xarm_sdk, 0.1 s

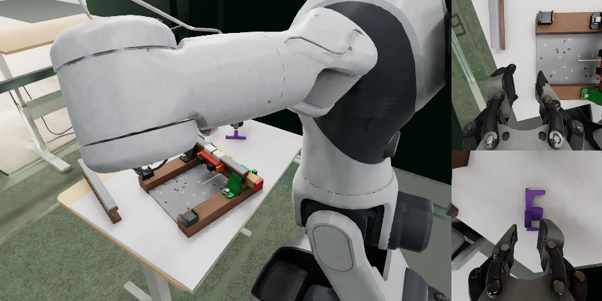R 421 -229 51, -20 34 -92, 47 -79 -40, 31. L 391 287 216, 49 -13 -86, -26 -97 0, 29. Camera -114 660 698, 44 -67 -60, -83 -55 0
right.set_servo_cartesian([420.8, -228.8, 51.3, -156.7, 0.2, 30.8])
right.set_gripper_position(220)
left.set_servo_cartesian([391.0, 286.5, 216.0, -180.0, -30.2, -15.1])
left.set_gripper_position(201)

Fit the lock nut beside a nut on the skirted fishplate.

right.set_servo_cartesian([417.0, -226.8, 44.2, -156.6, 0.4, 31.0])
right.set_gripper_position(217)
left.set_servo_cartesian([391.0, 286.5, 215.9, -180.0, -30.2, -15.1])
left.set_gripper_position(204)
